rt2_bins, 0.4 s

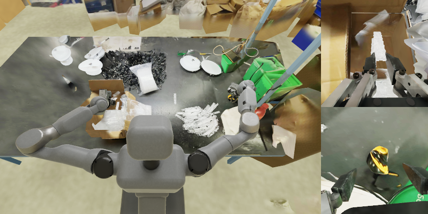R 637 -659 78, 39 -14 -91, 79 -47 41, 83. L 505 306 177, 60 0 -80, -1 -100 0, 19. Camera -194 -23 1252, 52 -2 -85, 0 -100 2

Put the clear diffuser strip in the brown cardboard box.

0 143 120 95 117 135 138 15 153 131 81 129 161 129 239
